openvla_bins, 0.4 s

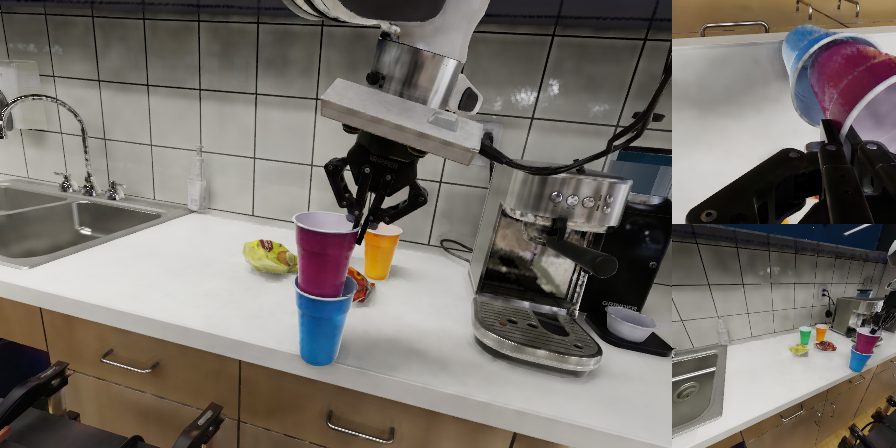R 29 11 427, -26 84 48, -93 -35 12, 5. Camera 329, 10 -95 -28

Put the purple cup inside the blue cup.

126 147 134 128 128 128 0
